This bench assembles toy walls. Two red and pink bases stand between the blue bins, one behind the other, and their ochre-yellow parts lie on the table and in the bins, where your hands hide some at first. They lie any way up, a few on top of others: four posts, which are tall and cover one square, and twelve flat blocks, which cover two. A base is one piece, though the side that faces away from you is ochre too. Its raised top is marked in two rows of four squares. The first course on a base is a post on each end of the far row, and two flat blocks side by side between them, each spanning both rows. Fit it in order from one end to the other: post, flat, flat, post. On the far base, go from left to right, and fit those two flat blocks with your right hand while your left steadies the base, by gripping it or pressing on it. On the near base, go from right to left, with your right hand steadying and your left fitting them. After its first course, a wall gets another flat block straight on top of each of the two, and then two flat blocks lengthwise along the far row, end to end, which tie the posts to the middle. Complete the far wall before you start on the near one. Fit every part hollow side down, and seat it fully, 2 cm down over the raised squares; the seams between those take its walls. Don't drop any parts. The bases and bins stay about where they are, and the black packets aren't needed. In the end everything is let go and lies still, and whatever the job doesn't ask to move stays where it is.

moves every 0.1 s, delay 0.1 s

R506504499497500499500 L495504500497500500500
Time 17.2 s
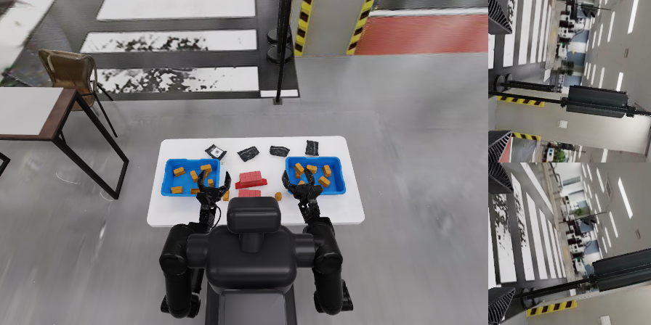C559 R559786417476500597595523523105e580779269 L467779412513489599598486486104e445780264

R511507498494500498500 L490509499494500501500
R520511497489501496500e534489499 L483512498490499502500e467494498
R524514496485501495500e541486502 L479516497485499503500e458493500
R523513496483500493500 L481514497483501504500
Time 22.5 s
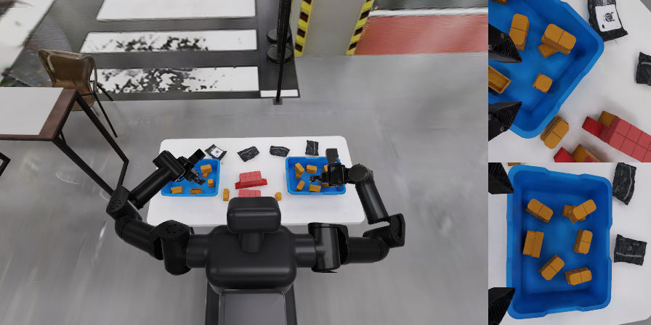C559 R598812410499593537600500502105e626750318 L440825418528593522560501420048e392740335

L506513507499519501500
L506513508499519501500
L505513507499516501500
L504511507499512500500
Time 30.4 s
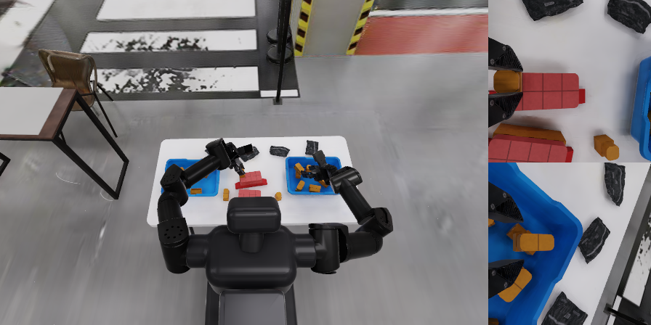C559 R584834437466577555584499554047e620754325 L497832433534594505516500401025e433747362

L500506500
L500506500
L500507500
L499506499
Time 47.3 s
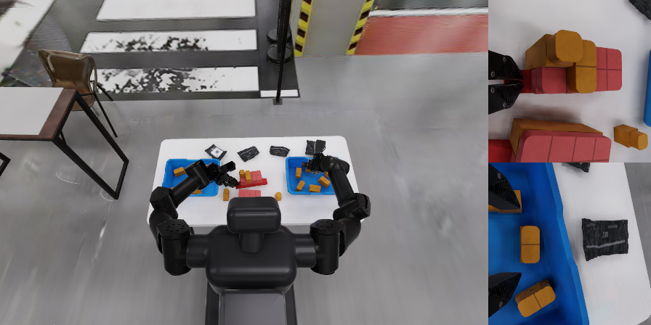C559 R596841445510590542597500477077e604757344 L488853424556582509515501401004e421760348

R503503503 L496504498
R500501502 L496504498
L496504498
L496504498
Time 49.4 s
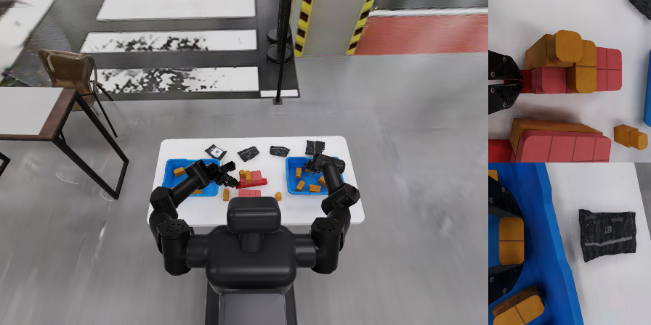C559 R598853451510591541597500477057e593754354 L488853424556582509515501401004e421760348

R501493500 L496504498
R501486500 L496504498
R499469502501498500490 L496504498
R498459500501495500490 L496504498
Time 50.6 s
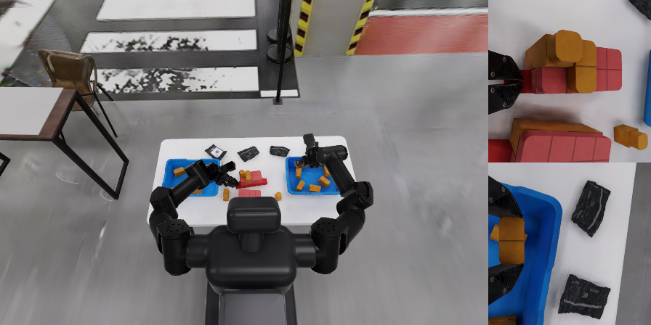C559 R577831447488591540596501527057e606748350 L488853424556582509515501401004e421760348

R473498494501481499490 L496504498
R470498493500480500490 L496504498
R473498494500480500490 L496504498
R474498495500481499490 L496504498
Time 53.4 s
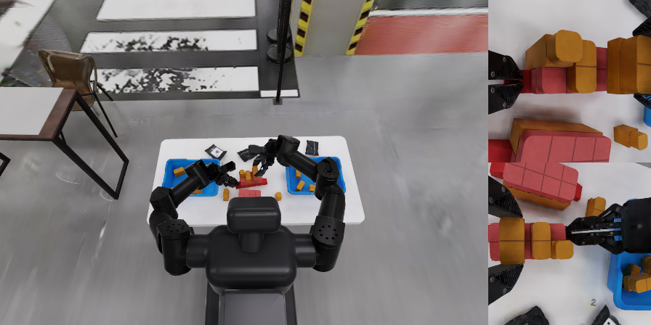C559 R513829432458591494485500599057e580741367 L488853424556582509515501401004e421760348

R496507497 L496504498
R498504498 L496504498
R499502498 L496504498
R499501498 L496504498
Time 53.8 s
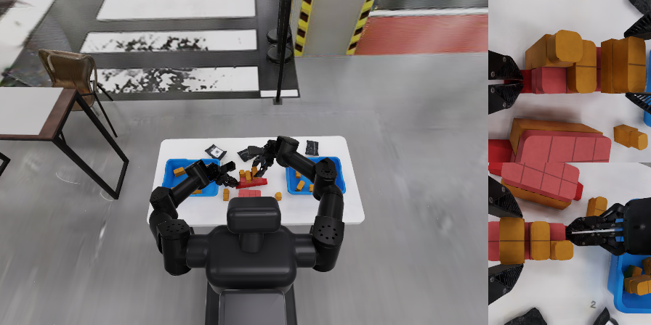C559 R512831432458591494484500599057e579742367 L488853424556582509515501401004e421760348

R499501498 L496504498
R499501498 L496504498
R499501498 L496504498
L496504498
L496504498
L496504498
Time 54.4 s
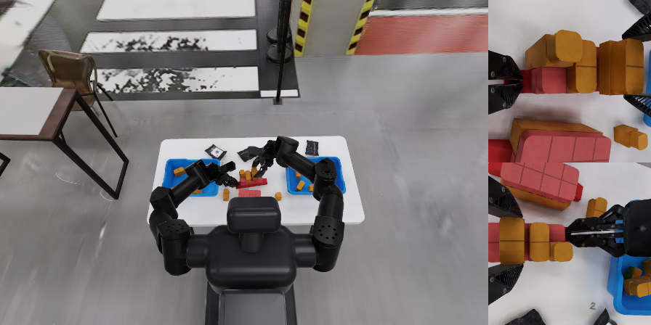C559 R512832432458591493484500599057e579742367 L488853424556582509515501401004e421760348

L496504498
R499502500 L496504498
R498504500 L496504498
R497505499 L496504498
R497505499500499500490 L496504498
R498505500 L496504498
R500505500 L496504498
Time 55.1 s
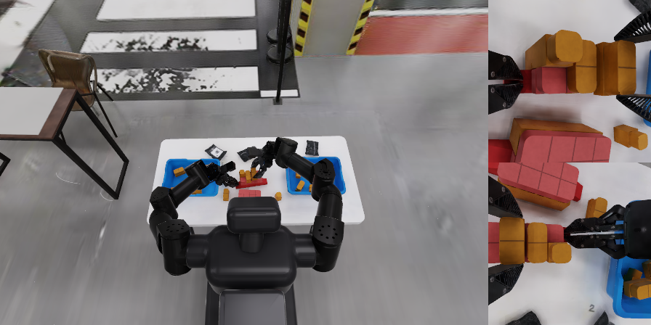C559 R511833431458591493483500599057e577743367 L488853424556582509515501401004e421760348

R500505500 L496504498
R500505500 L496504498
R499504500 L496504498
R500504501 L496504498
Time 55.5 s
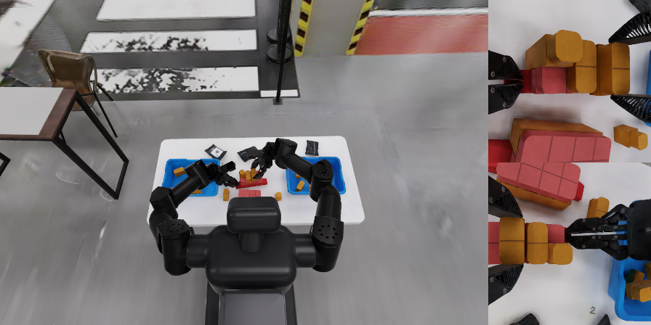C559 R511835431458591493483500598057e576744367 L488853424556582509515501401004e421760348

R499504501 L496504498
R500505500 L496504498
R500507500 L496504498
R500508500 L496504498
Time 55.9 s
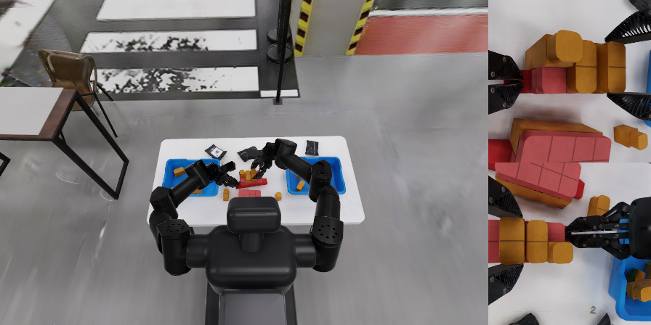C559 R511837431458591493483500598057e575744366 L488853424556582509515501401004e421760348

R500507500 L496504498
R501507500 L496504498
R501507500 L496504498
R501506500 L496504498
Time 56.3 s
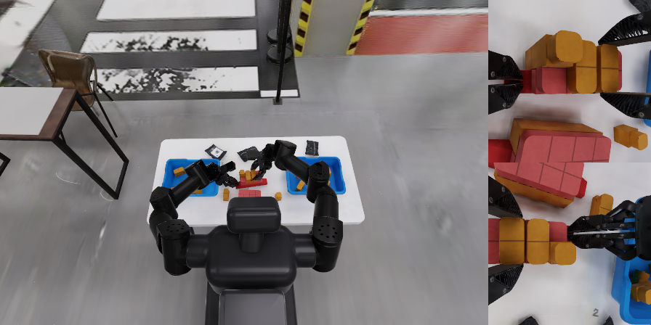C559 R511839431458591493483500598057e573745366 L488853424556582509515501401004e421760348

R501503500 L496504498
R501502500 L496504498
R501502499 L496504498
R501502499 L497504498
R501502500 L497504498
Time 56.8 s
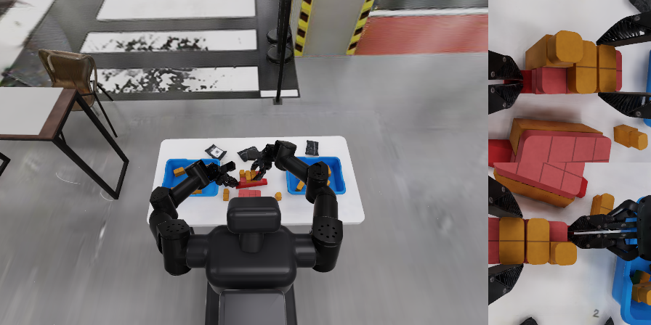C559 R511840431458590493482500598057e572746366 L488853424556582509515501401004e421760348

R501502500 L496504498
R501502499 L496504498
R500500500 L497504498
L497504498
L496504498
L496504498
R501500500500500500514 L497495498
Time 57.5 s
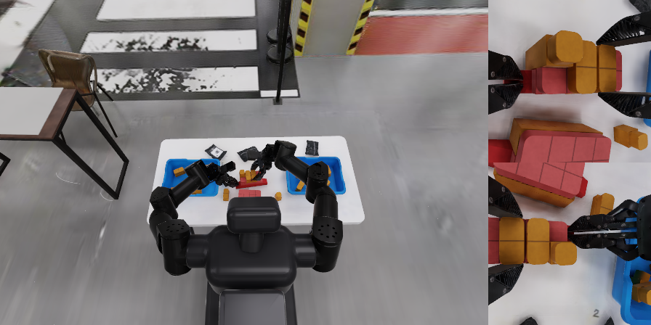C559 R511840431458590493482500598057e572746366 L488853424556582509515501401004e420760348

R501500500500500500514 L497487498
R500500500500500500512 L503473495502500499540
R500500500500500500505 L510463492504500497540
L511462492504500497534
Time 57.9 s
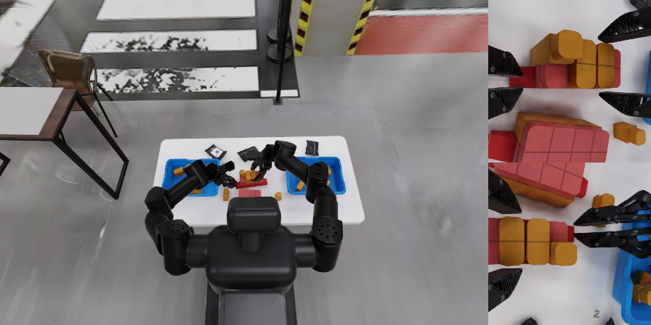C559 R511840431458591493483500598069e572746366 L486846421555583511517502402030e414758345

L513464488504500496516
L514463487505500494507
L512463485506500494500
L509476490504500496500
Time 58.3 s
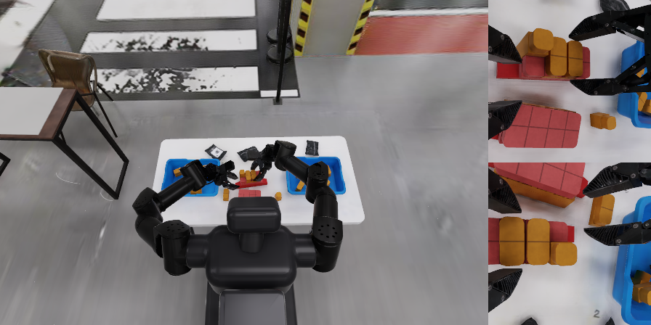C559 R511840431458591493483500598069e573746366 L490833416560578517519507402046e405755340

R500495500 L510476490504499496500
R500491500 L510470488506498494500
R500488502 L512463485507499493500
R500491502 L509476489505500496500
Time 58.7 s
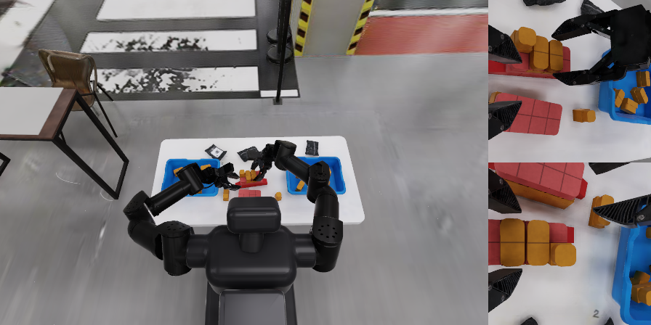C559 R511838431459591493482500598069e574745366 L493825412563574523522512403046e400754335

R509491502502498499500 L509476490505500496500e492501487
R519490502503496498500 L510470487506499494500e489499483
R525489504503496497500 L512463485507498493500
R514493502502497498500 L508476490505499495500
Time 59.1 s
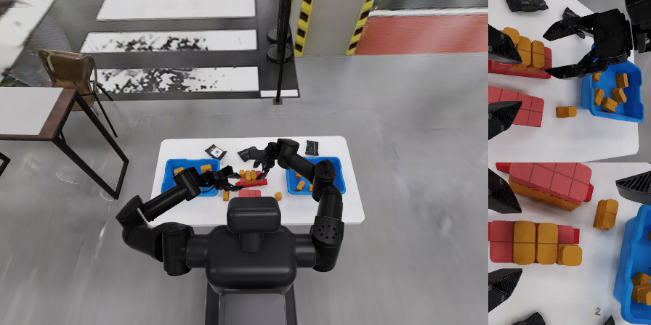C559 R516835432461592494479498598069e579743366 L496814408568567530524518405046e395753329

R513496503504495497480 L508476489505500496500
R518498502505492495480 L509470487506499495500
R524498504506491494484 L513463484507499494500
R514498502504495496494 L508476489504500496500
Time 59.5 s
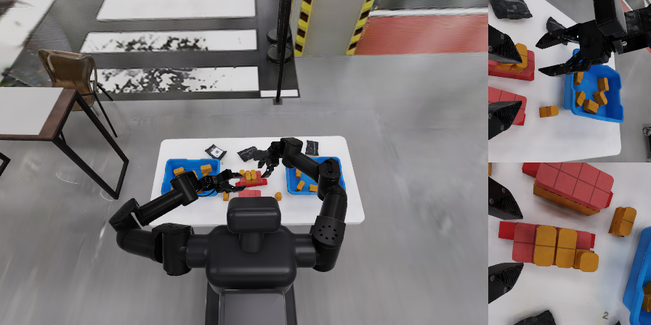C559 R523834433466594496471494595053e583741366 L499804403571561536528523407046e391750325

R513498501504494496500 L508476489503500496500
R517499502506492494500 L509470487504499496500
R520499504506492494500 L511466485505499496500
R520499503507489493500 L509472487504500497500
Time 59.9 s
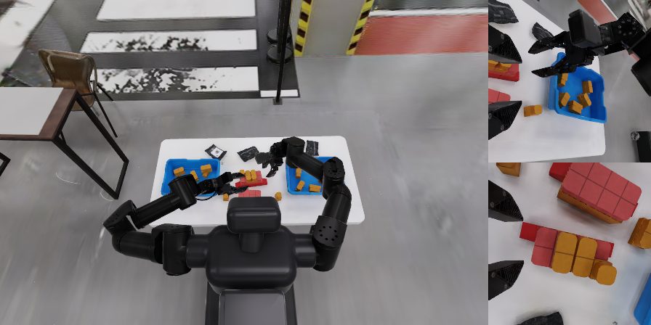C559 R530834434475597500459489591049e588738366 L502793398573554541531527409046e388748321

R524499503509487491500 L507476489503500497500
R525499503510487491500 L504485494
R524499502509486491500 L503493498
R523499502509486491500 L501497500
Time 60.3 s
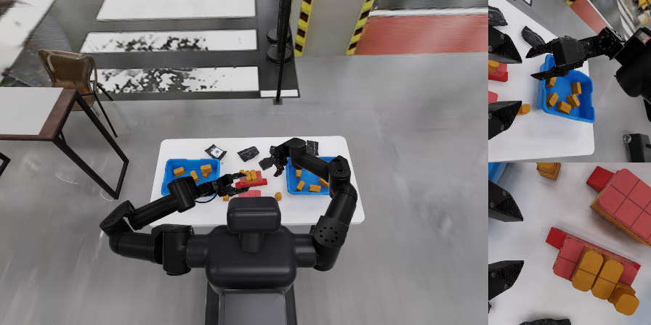C559 R539834435485598509444484581049e593735365 L504787395574552542532528410046e387746320

R523499503509487491500e515496494 L501497500
R523500502509487490500e515497493 L501497500
R521500501509487491500 L501497500
R521500501509486491500 L501497500
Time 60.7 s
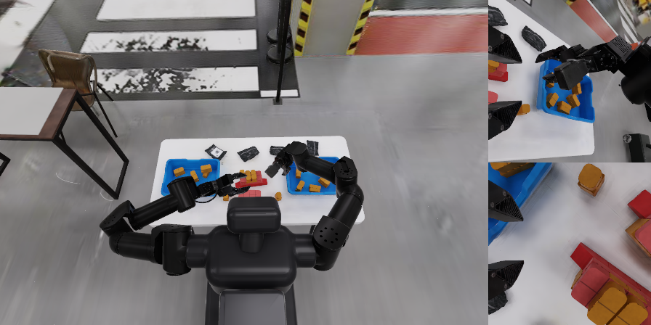C559 R549834437496598521427483566049e599733362 L504787395575551542532528410046e387746320

R524499502509487491500 L501498500
R524500501509487491500
R524500501509487491500
R525501501508487491500
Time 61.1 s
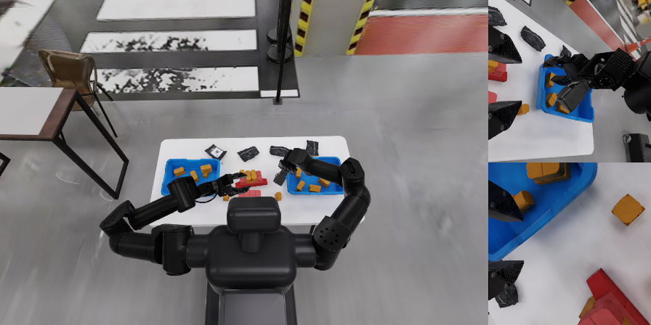C559 R560834438504593536412486546049e605730359 L504787395575551542532528410046e387746320

R526501502508486490500
R529502503509487490500
R529504502509487491500
R519503500505493495500
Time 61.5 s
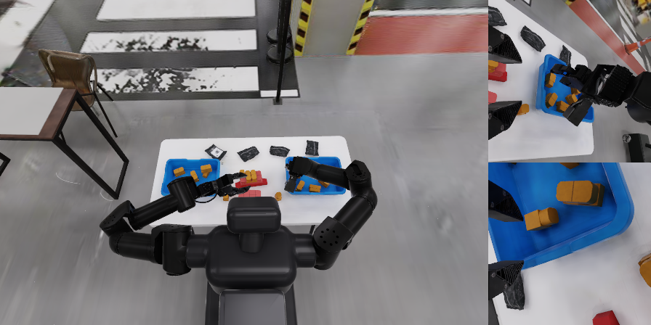C559 R571835440508586550404494526049e610729356 L504787395575551542532528410046e387746320

R514507501503495496500
R512509505504494496500
R516512503504495496500
R513510502503496496500
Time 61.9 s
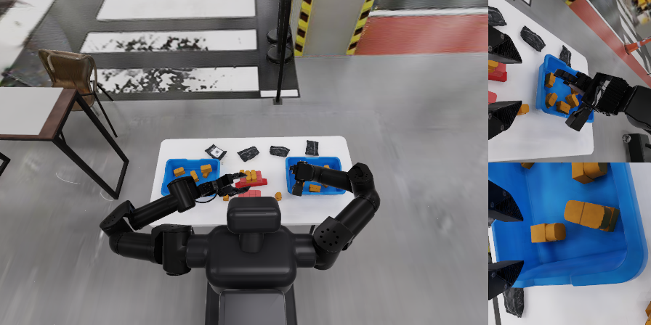C559 R575837441508583555402497519049e612729355 L504787395575551542532528410046e387746320

R510507501502498497500
R505507502
R502508501
R501508501
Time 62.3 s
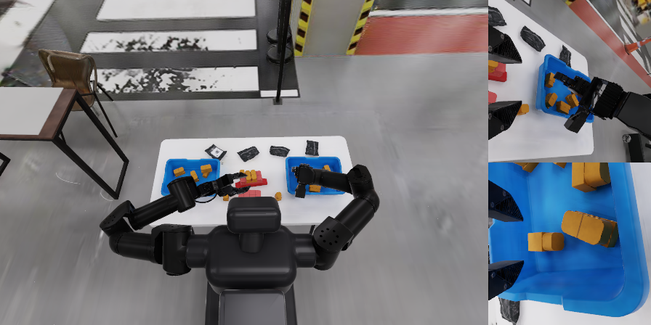C559 R578841441509582557401500516049e611731354 L504787395575551542532528410046e387746320

R501507502
R500507502
R500506502
R500504501
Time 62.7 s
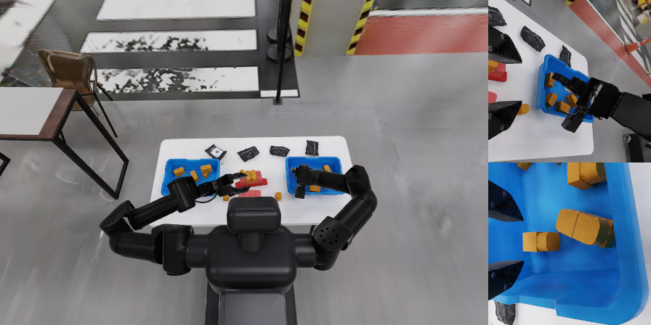C559 R578844442509582557401500516049e610733355 L504787395575551542532528410046e387746320

hold
Re502503497
Re502503497
hold
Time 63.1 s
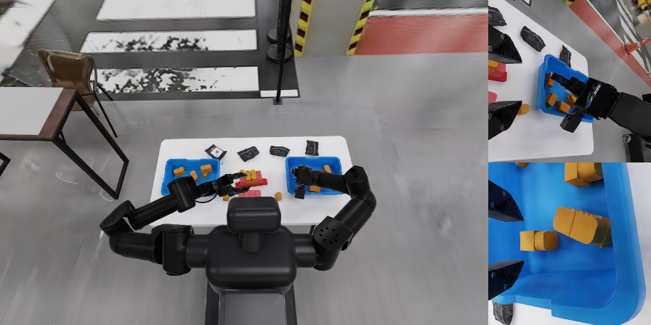C559 R578844442509582557401500516049e610733355 L504787395575551542532528410046e387746320

R502499501
hold
hold
hold
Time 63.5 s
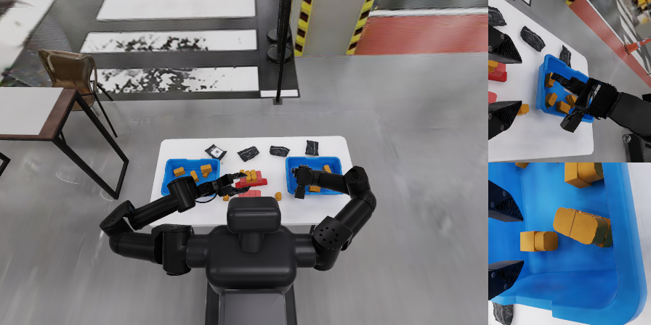C559 R578844442509582557401500516049e610734355 L504787395575551542532528410046e387746320

hold
hold
R501506505 L504503502
R502513511 L508506504
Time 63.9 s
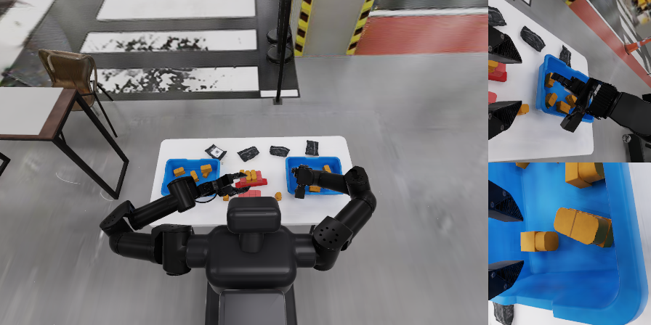C559 R579845443510582557401500516049e608735355 L505787395575551542532529410046e388748321

R501520515 L516513509
R502523516 L522519514
R503519512 L526521514
R502514508 L526522514
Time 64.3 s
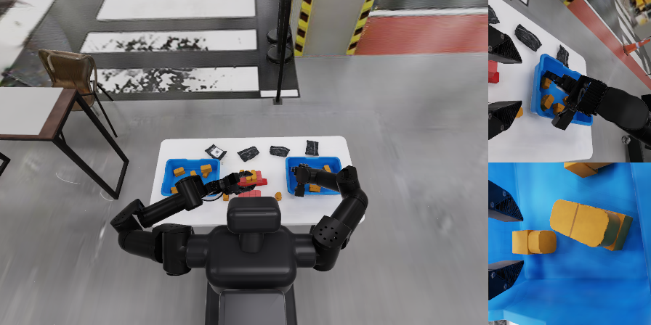C559 R580851448509582557401500516049e603739358 L512791400575550543532529410046e393753325

R501507504500500500460 L519517510
R499503501500500500460 L512513506
R498501500500500500460 L504508503
R498501499499500500471 L501504500
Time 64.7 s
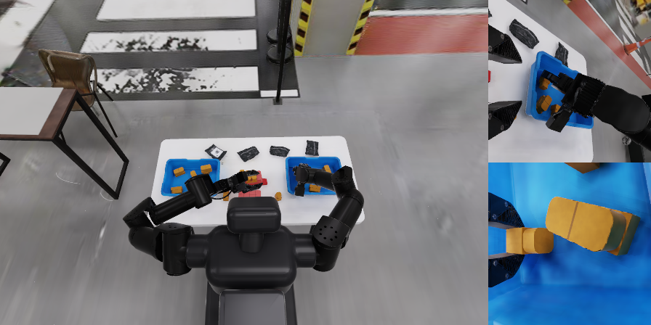C559 R580854450510581557401500516030e600741359 L519796403575551543532529410046e400759330

R497501499499500500471 L499503500
R497501499500500500471 L499503500
R498494499 L499502500
R498487500 L499502499
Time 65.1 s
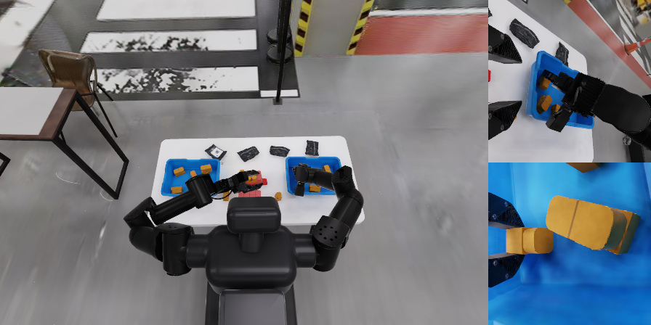C559 R580854450510582557401500516030e600740359 L519796404575551543532529410046e401759330

R500473501499501502490
R498464500498502503490
R497469502499502503490
R489473497497504506490
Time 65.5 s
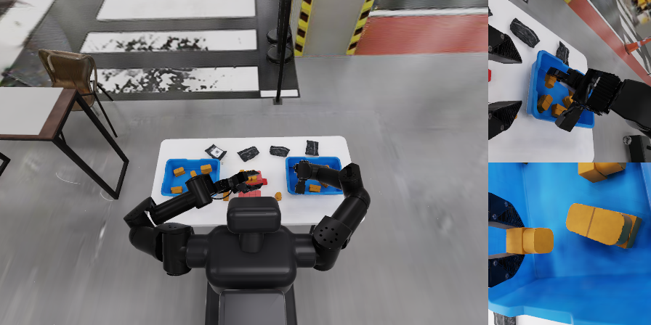C559 R579843449508583555402498518030e606734358 L519797403575551543532529410046e401759330

R484473489493508510490
R487476495495506508490
R485480494495506508490
R482483486492508511490
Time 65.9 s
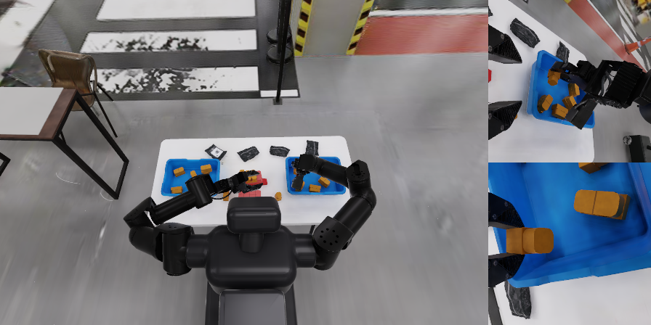C559 R574836445504588547404490527030e609729357 L519797403575551543532529410046e401759330

R478481487492509513490
R480483488492510513490
R480487487491510512490
R481487487491510512490
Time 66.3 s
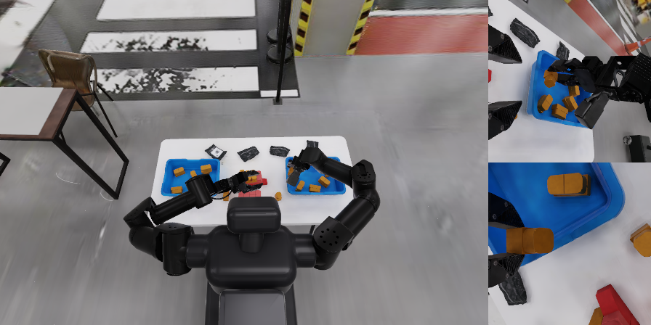C559 R566831439493593535412478542030e611728355 L519797403575551543532529410046e401759330

R480488486491510513490e505505494
R482489486491510513490e505507493
R481490486490510513490
R481489486490509512490
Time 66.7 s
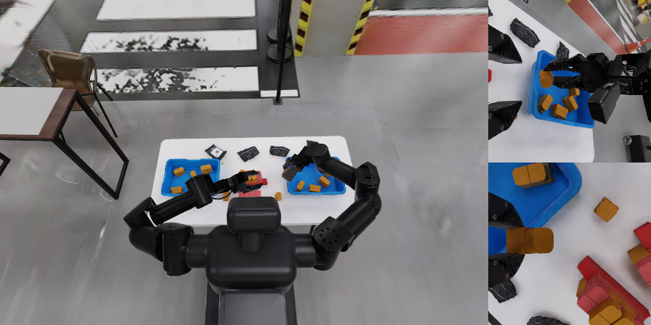C559 R558826432480595523424470558030e613729353 L519797403575551543532529410046e401759330

R481489487491510512490
R482489487491510512490
R481489485491510512490
R480489485491510512490
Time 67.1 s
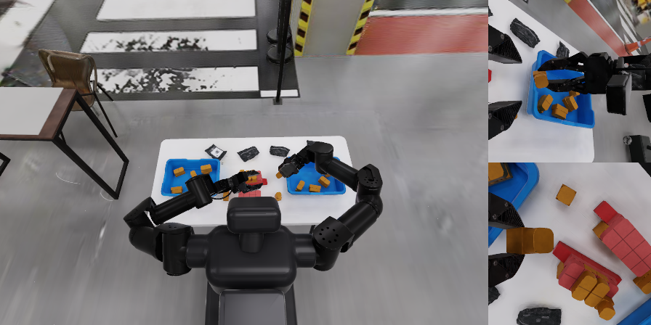C559 R548821425464592513442467574030e615730351 L519797403575551543532529410046e401759330

R478488483491510513490
R479488483491510512490
R488493490495506507490
R488494492496504505490
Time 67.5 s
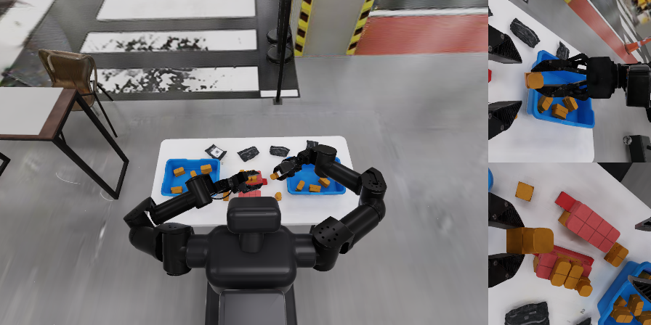C559 R540818419451587508456468584030e617731349 L519797403575551543532529410046e401759330

R487492491496504506490
R487492490496504506490
R491494492497504504490
R493495495498503503490
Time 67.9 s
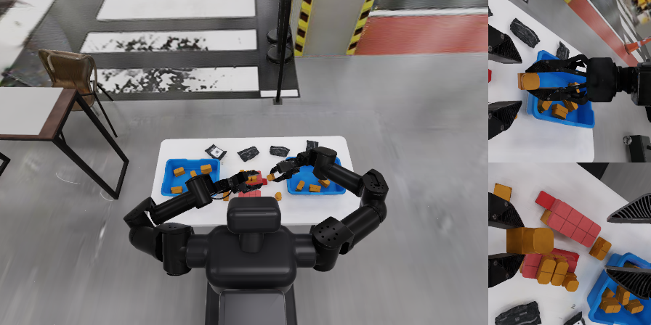C559 R536815416446584506463470588030e618731347 L519797403575551543532529410046e401759330

R494496496498502502490
R496497496498501502490
R495496496499501502490
R495496496499501502490
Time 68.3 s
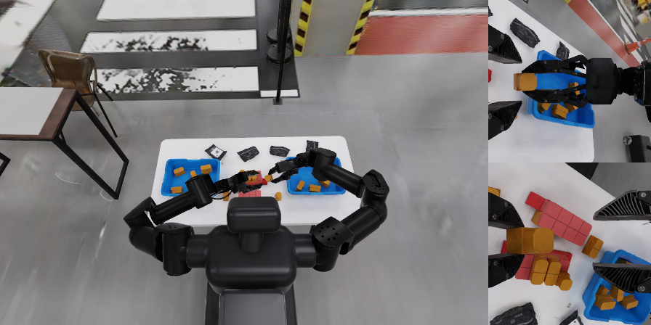C559 R533814414443582505466471589030e619731347 L519797403575551543532529410046e401759330

R495496496499502502490
R497497498
R499498499
hold
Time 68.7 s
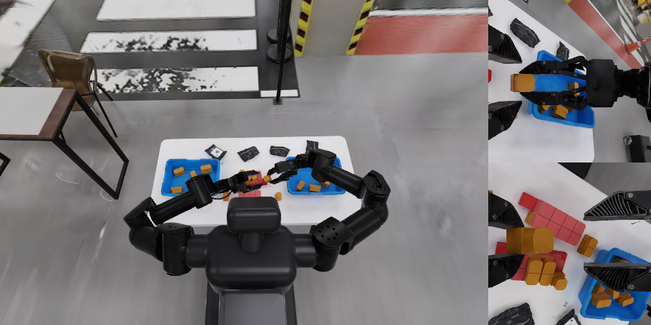C559 R531813412442581505468471590030e619731346 L519797403575551543532529410046e401759330

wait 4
L507505503
L513510506
L516511507
L513509507
